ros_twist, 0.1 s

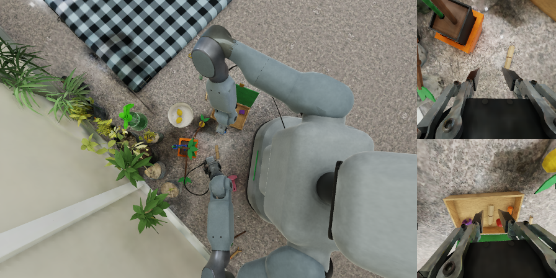R 227 -252 82, -4 -14 -99, 97 -23 -1, 34. L 282 25 106, 22 -27 -94, -88 -47 -8, 50. Camera 286 -44 1251, 2 -6 -100, -99 -15 -1

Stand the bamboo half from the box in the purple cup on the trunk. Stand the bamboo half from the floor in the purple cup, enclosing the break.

right_twist: {linear: {x: -0.011, y: -0.129, z: -0.031}, angular: {x: -0.08, y: 0.04, z: -0.24}}
right_gripper: {position: 0.035}
left_twist: {linear: {x: -0.064, y: -0.069, z: -0.042}, angular: {x: 0.31, y: 0.28, z: -0.20}}
left_gripper: {position: 0.050}
